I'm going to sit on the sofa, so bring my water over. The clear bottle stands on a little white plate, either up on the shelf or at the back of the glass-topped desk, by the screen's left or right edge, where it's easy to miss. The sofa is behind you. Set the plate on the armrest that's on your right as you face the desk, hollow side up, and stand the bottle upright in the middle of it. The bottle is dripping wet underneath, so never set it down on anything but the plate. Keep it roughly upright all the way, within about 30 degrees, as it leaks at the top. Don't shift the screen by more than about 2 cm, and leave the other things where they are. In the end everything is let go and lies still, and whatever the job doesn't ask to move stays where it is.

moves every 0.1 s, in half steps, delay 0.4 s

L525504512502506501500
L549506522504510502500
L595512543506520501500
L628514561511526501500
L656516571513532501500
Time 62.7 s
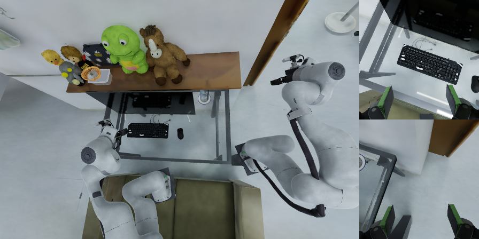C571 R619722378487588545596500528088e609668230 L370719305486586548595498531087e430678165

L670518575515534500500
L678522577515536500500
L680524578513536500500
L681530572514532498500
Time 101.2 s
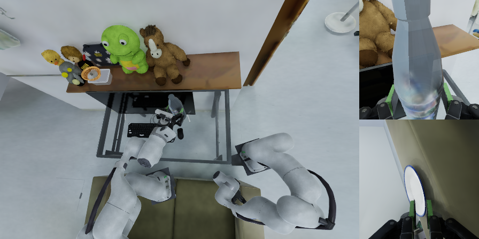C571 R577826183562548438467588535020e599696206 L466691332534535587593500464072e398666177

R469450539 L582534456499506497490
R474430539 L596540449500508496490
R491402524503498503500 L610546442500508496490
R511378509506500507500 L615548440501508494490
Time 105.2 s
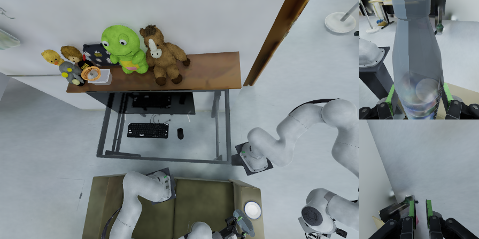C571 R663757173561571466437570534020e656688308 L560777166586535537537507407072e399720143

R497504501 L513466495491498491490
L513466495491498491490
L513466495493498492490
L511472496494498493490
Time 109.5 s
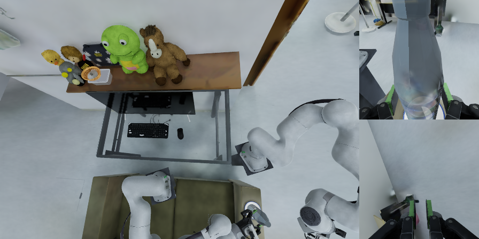C571 R662758172562571466438571534020e655687307 L587792173586535536538503407072e429734144

hold
L499496497
L499496497
L499500497
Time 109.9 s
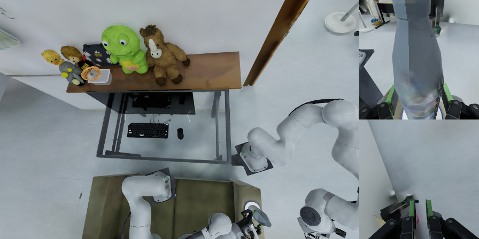C571 R662758172562571466438571534020e655687307 L587791173587534535536502407072e429734144

L499504497
L498504499
L498504499
L498504499502498501515
L498504499502498501515
L497504501502498501515
L497504501502498501509
L495512502
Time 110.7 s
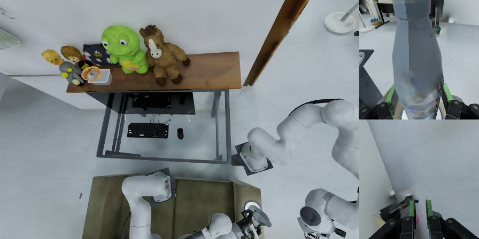C571 R662758173562571466438570534020e655687307 L587791173587534535536502407072e429734144

L493518501
L493518501
L493516501
L496510500
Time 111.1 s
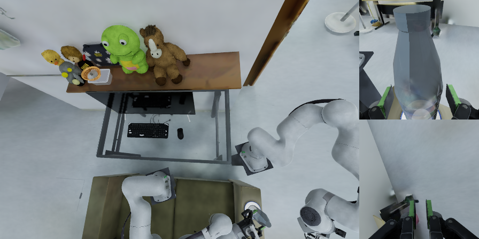C571 R662758173562571466438570534020e655687307 L588790173588533534536501407087e430734144

L497504501
hold
hold
hold
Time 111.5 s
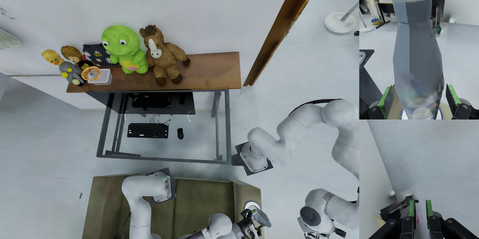C571 R662758173562571466438570534020e655687307 L587791173587534535537502407087e429734144

L490498498
L479496493
L460492486
L444488483
L425482481
L412474480
L403464477
